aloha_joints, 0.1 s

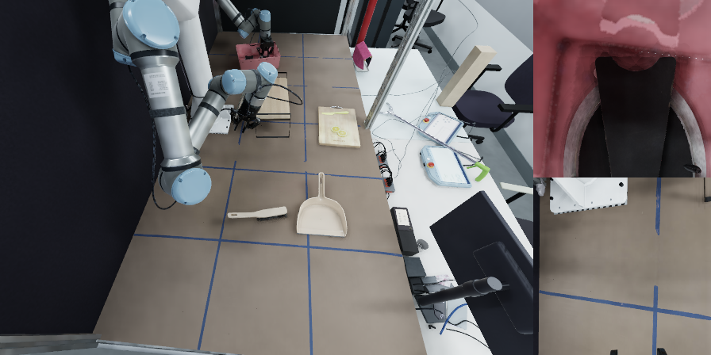R joints 47 -78 137 -138 138 -54, 258 -368 276, -43 -2 -90, 90 3 -43, 36. L joints -47 -67 -93 -146 -122 15, 298 707 29, 0 0 -100, -93 -36 0, 38. Camera 438 -1128 1014, -4 56 -83, 100 7 -1
[-0.824, -1.169, -1.629, -2.542, -2.125, 0.265, 0.44, 0.819, -1.366, 2.394, -2.413, 2.404, -0.944, 0.41]

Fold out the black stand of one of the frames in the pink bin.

[-0.824, -1.169, -1.629, -2.542, -2.125, 0.265, 0.61, 0.819, -1.366, 2.394, -2.413, 2.404, -0.944, 0.42]
